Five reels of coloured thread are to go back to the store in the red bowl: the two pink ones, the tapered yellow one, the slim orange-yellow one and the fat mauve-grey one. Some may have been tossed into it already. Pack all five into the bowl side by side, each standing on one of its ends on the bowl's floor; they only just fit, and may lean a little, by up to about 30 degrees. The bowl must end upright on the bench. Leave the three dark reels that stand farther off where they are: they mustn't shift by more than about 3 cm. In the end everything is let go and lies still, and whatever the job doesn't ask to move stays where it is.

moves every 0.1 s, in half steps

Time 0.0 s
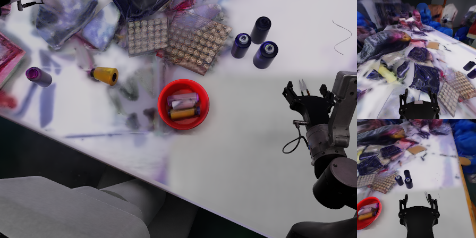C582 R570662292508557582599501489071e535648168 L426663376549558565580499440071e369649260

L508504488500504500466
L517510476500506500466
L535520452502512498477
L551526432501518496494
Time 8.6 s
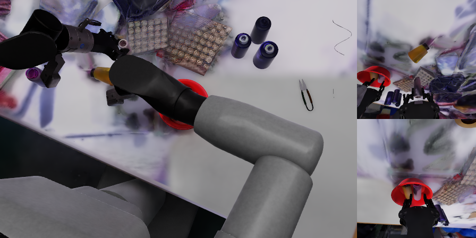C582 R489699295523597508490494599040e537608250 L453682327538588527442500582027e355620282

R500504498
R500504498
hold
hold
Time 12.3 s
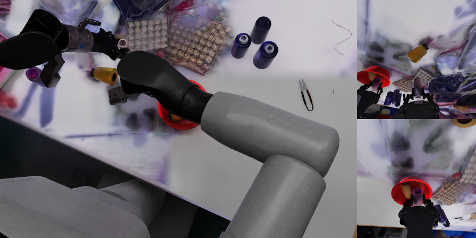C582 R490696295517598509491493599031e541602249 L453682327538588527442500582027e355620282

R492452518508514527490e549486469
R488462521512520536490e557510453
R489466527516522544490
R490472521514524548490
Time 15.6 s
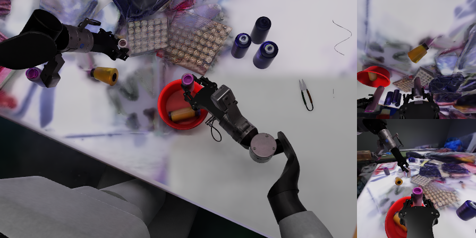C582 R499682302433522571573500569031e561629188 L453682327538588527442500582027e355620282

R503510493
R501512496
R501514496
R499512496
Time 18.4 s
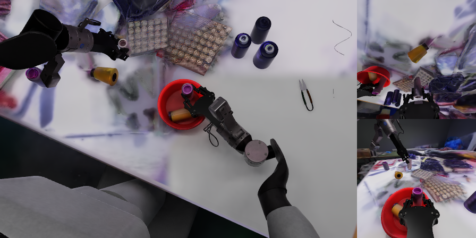C582 R498697300433521571573500569031e556636190 L453682327538588527442500582027e355620282

R500500500500500500490
R500500500
hold
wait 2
R502502500500500500514
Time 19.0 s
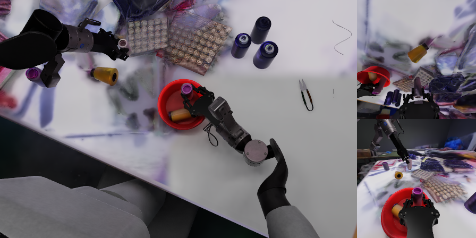C582 R498697300433521571573500569032e556636190 L453682327538588527442500582027e355620282

R502502500500500500508
R502500500500500500505
hold
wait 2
R514478487
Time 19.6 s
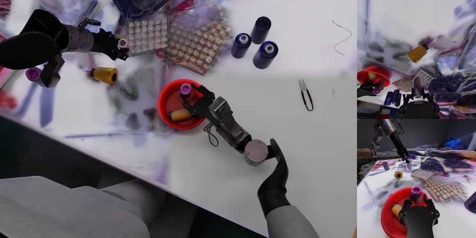C582 R498696299433521571573500569040e557635190 L453682327538588527442500582027e355620282

R525458472
R523454464496494489500
R511458465494488481500
R498458470492480473500
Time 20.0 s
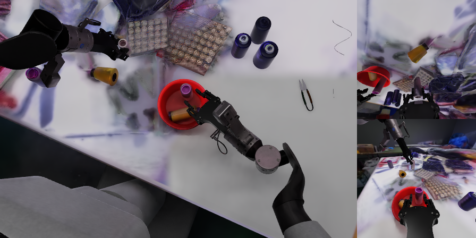C582 R501689292431531565568497573040e563626185 L453682327538588527442500582027e355620282

R486464472487476466500
R475468479486470462500
R468474482485464460500
R468480493485462460500
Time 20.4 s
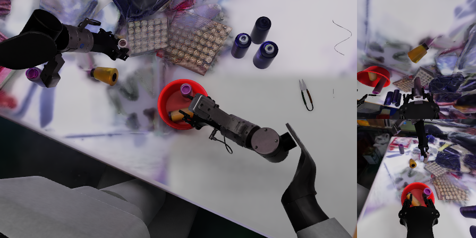C582 R496685286431558543547491588040e567618188 L453682327538588527442500582027e355620282

R465484499486462462500
R466488505486462464500
R469494509484462465500
R476502511484464463500e474504606
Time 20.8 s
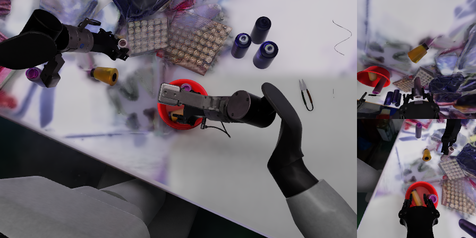C582 R491686285442580515518495598040e565618205 L453682327538588527442500582027e355620282

R478506511485464460500e469494613
R480510510485468458500
R488512511484468456500
R493512508486470454500
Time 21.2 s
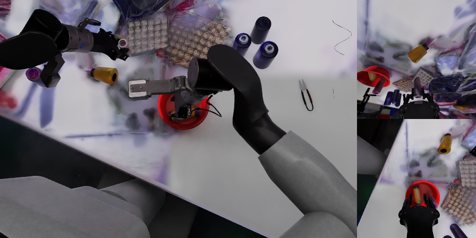C582 R488689285469595493495506600040e557614228 L453682327538588527442500582027e355620282

R497514507489472451500e442438611
R500516502489474451500e432430605
R513516501491474447500
R511522502495478456500
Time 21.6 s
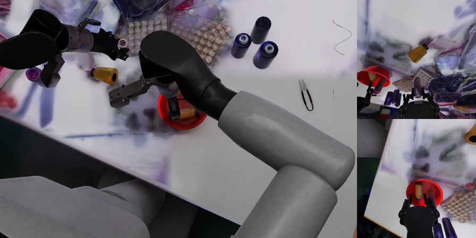C582 R489693284506598482481519596040e544604247 L453682327538588527442500582027e355620282

R505528503496482464500
R505530503497490476500e437472542
R501530506499494486500
R506524509500496492500
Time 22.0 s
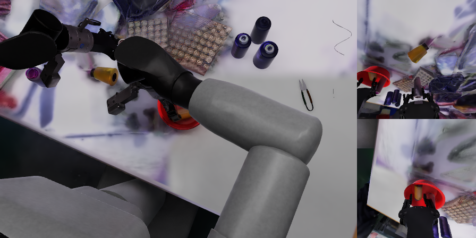C582 R489699285521596481478524595040e533600255 L453682327538588527442500582027e355620282

R499518504
R498510502e488486509
R500504500e491482508
R506498507
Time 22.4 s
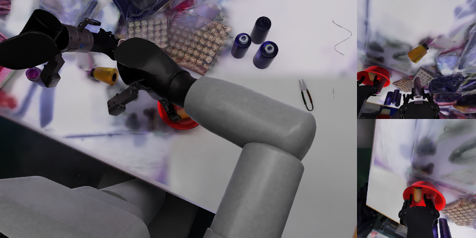C582 R489701285522596481477524594040e530599256 L453682327538588527442500582027e355620282

hold
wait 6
R502506500
R502510498
R501512496
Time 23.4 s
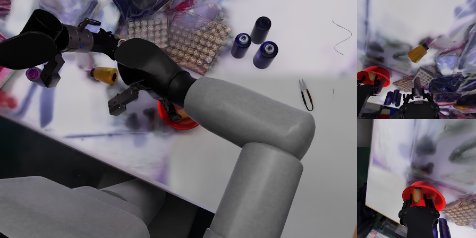C582 R490702285522596481477524594040e530599256 L453682327538588527442500582027e355620282

R503514497e489484506
R503514497e486480509
R509508504
R504510499
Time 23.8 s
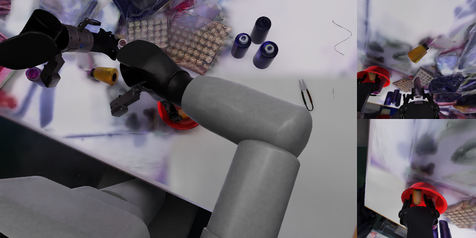C582 R490704285522596481477524594040e528597257 L453682327538588527442500582027e355620282

R503512497
R503512495
R503512497e493494504
R503514497e493494504
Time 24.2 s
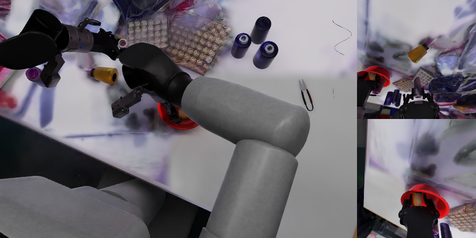C582 R490707284522596481477524594040e528598257 L453682327538588527442500582027e355620282

R506510501
R503512497
R503514493
R501512496
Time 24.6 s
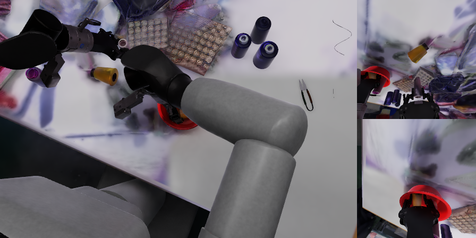C582 R491709284522596481477524594040e527598257 L453682327538588527442500582027e355620282

R502508498
hold
hold
hold
hold
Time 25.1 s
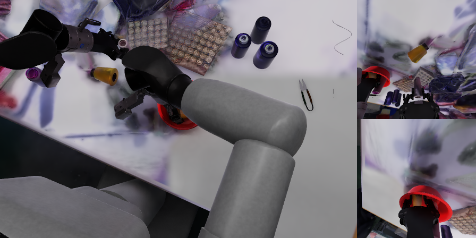C582 R491710284522596481477524594040e527599257 L453682327538588527442500582027e355620282

R500500500500500500479
R500500500500500500479
R500500500500500500485
R500500500500500500485
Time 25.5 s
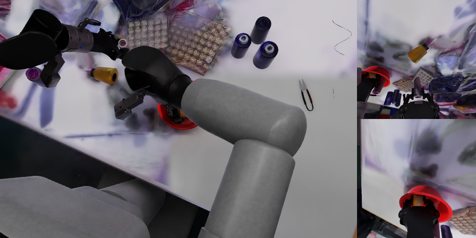C582 R491710284522596481477524594033e528598257 L453682327538588527442500582027e355620282

R500500500500500500485
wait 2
R500470500
R500442502
R501430506503502505490
R503434503504506509490 Le496480509
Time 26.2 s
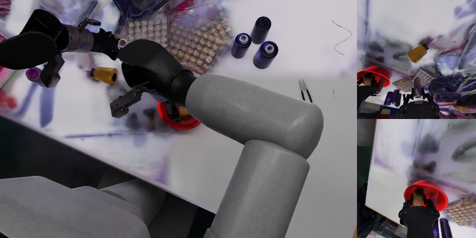C582 R491699283520596482477523595033e532592256 L453682327538588527442500582027e355619282

R506442501506512519490 Le496476511
R506448499508516529490e577462457 L497498503
R512456497510522539490e596476434
R516460499514524544490
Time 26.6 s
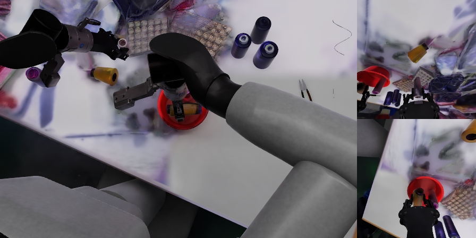C582 R492690283495599487485512598033e548587246 L453682328538588528442499582027e354617283

R520466498512526548490 L507500494500506498490
R518470498512528548490 L516500488500512498490e501476514
R521476504512530548490 L524500480500524500490e507472521
R522478506512528548490 L534498476502534500490
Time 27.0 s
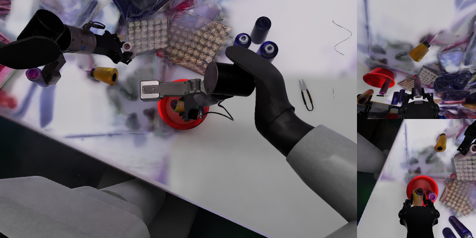C582 R495683285458591501502499600033e565592225 L457682324542588522454500589027e356614285

R525482511512528547490 L546498466502544500490
R525484513512528548490 L554498458500552500490
R530488516512528548490e520542420 L554496458500554500490
R534492517512528547490e512542432 L555496462502554500490
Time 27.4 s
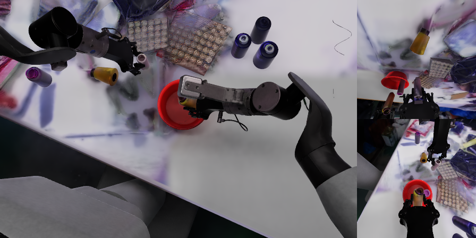C582 R499679288431569520522494597033e571598208 L468682315548588505490500600027e362610291

R532494518512528547490 L553496462500554502490e554456544
R532496516512526547490 L551494462500556502490e561450544
R534498515512526547490 L548494467502554502490
R534502515512526547490 L546496468502552502490
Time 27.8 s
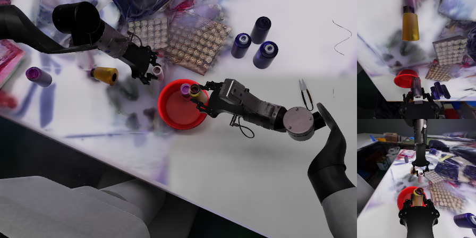C582 R505676293417538541542495591033e571606202 L479681307546588486530500595027e374602299

R527512513510522539490 L539504471500544502490
R516520507507516531490 L532512477500536502490e564458523
R505522503504510520490 L521520483500524502490e553458517
R500528502502506510490 L511520494503514503490
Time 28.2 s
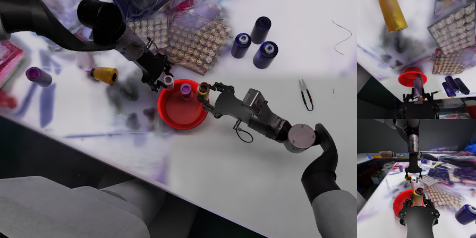C582 R508679294416519551552499585033e568614202 L485684301541588476551500586027e385597303

R497518503501502506490 L503518497
R494514499 L500514498
R496506501e497512495 L496510499e509480502
Re498508492 L498504500e507478503
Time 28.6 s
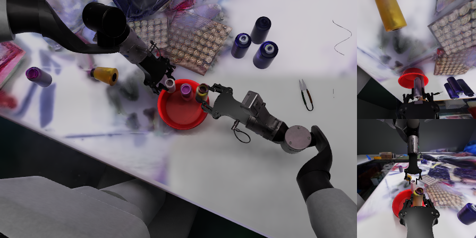C582 R508682294416517551552500585033e567616203 L486686300540588475552501585027e388596303

L497500505
L497500505
L497500503
L497500503
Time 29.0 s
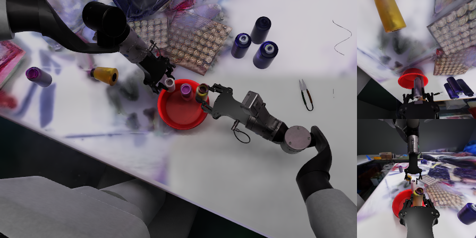C582 R508682294416517551552500585033e567617202 L485686301540588475552500585027e388595303

hold
hold
hold
L503502497500500498490
L507506492
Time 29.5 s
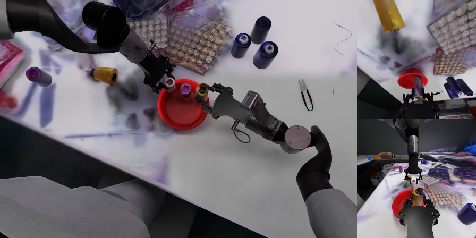C582 R508682294416517551552500585033e567617202 L486686301540588476552500585027e388594303

L504506491500500498490
L506508490e509488502
L505510493e511486502
L502508498
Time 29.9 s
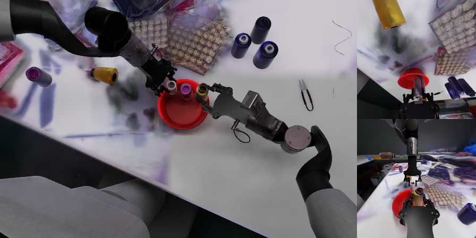C582 R508681294416517551552500585033e567617202 L487688299541588475552499585027e390594304

L502510498
L502514498
L500514498
L502514498e511492502
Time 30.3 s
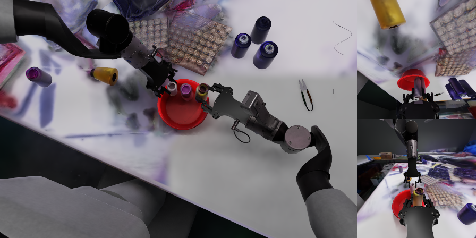C582 R508681294416517551552500585033e567617202 L487690299541588475552500585027e390594304

L502514498e513492501
L500512500
L500512500
L502514498
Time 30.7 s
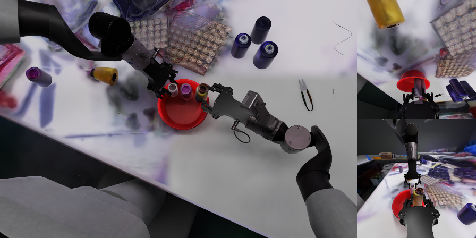C582 R508681294416517551552500585033e567617202 L487692299541588475552499585027e392594304

L502514498
L502514498
L501516496
L501514496
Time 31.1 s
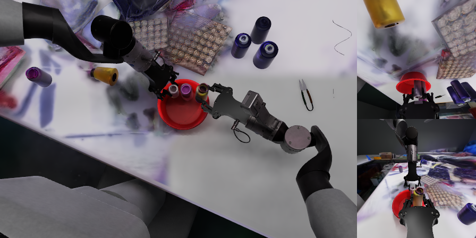C582 R508682294416517551552500585033e567617202 L488695298541588475552499585027e393595304

L502514498e510496500
L502514498e511496502
L500512500
L500512500
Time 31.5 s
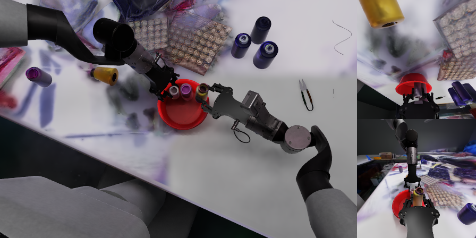C582 R508682294416517551552500585033e567617202 L488697298541588475552499585027e395596304

L500516498
L500514498
L502514498
L502514498
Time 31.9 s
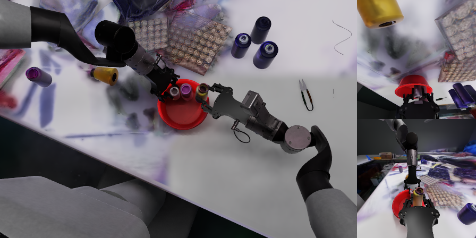C582 R508682294416517551552500585033e567617202 L488699298541588475552499585027e395597304

L500514498
L500512500
L500512500
L500510498
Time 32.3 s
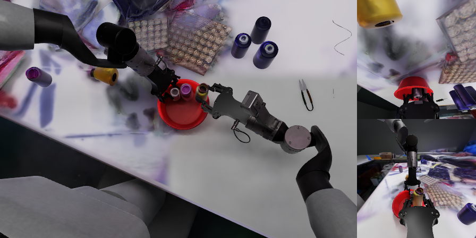C582 R508682294416517551552500585033e567617202 L488701298541588475552499585027e396598304

L498512498e508496500
L500500500
L500500500500500500490
hold
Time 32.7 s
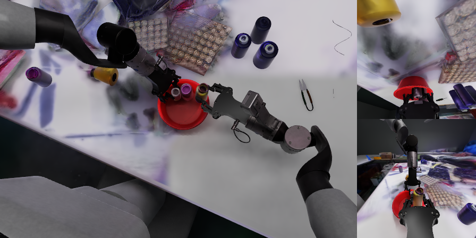C582 R508682294416517551552500585033e567617202 L489701298542587475552499585027e397597304

hold
hold
hold
L500502500500500500514
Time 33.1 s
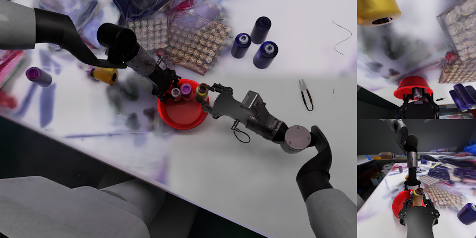C582 R508682294416517551552500585033e567617202 L489701298542587475552499585028e397597304

L500500500500500500509
L500500500500500500506
hold
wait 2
L497476503
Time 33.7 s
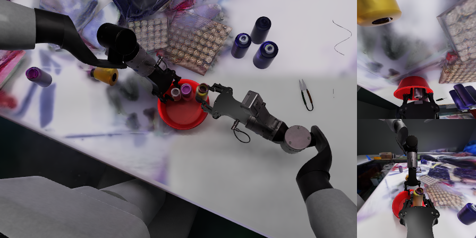C582 R508682294416517551552500585033e567617202 L489701297542587475552499585036e396597304

L493452504
L477446509500496498500
L461454510500492498500
L436468516498484498535
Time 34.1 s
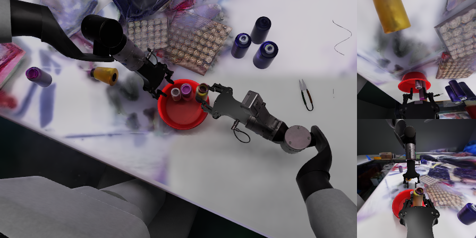C582 R508682294416517551552500585033e567617202 L483691299544586476548499588041e387591303

L418476518497478497535
L394486519497472497523
L383490517495470497506
L377494518495468497500
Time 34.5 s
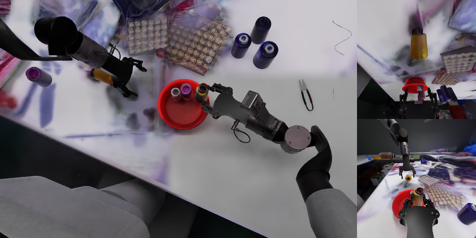C582 R508682294416517551552500585033e567617202 L461689303551585484530500595070e364588296

L379492518497468497500
L379492516497468497500
L379492516499466496500
L378492514499466496500
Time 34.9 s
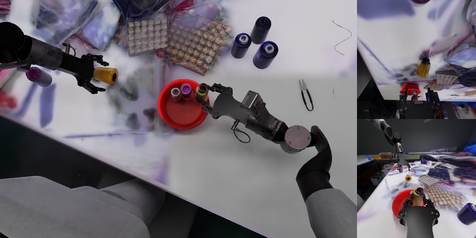C582 R508682294416517551552500585033e567617202 L436687307555584496507501600070e342588278

L380490513499468496500
L380490513500468498500
L380492512500466498500
L379494510500466498500
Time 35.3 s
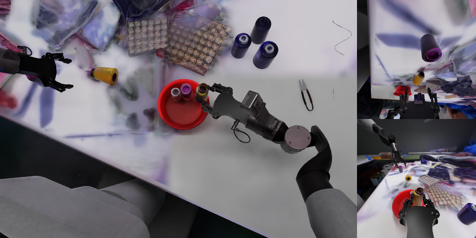C582 R508682294416517551552500585033e567617202 L411686309555583508484501599070e328590254

L379494510502468500500
L379498510502468500500e484478415
L378502506500466500500e492462434
L387512498499472504500
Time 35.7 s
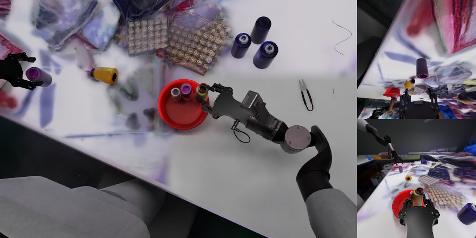C582 R508682294416517551552500585033e567617202 L387686311552582522462500593070e325587237

L405510496498476502500
L436506499500484500500
L457506499500490500500e502474498
L481504496e502476508
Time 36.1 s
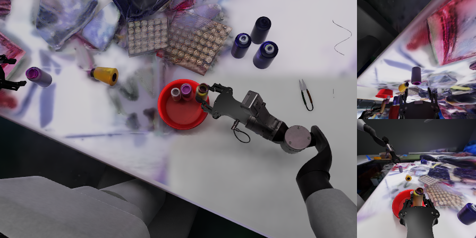C582 R508682294416517551552500585033e567617202 L375687311550582527452500588070e325584232

L491504496
hold
hold
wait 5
R497500495502500500490
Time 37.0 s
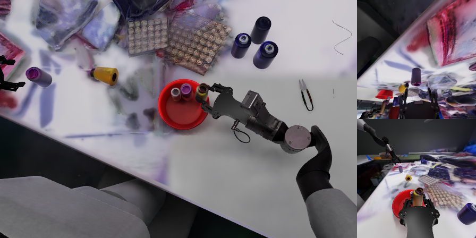C582 R508681294416517552552500585033e567617202 L374687311549583527452500588070e325583233

R494502491503500497490
R496504489503500497490
R498506490503502497490
R498510490
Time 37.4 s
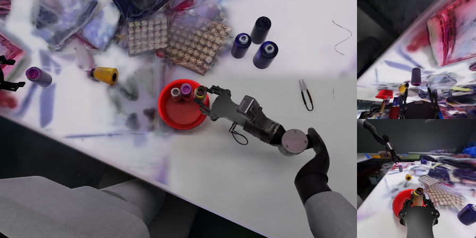C582 R506682293417517552553496585033e567617201 L374687311549583527452500588070e325583233

R498508492
R499510496
R500512498502500500490
R498512498
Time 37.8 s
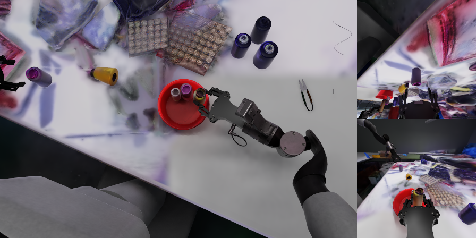C582 R506684292417517553553496585033e567618201 L374687311549583527452500588070e325583233

R498514498
R498514498
R498514498
R498514498
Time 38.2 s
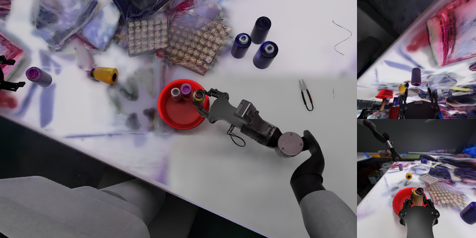C582 R506687292417517553553496585033e566619202 L374687311549583527452500588070e325583233

R498516498
R498514498
R498514498
R498514498
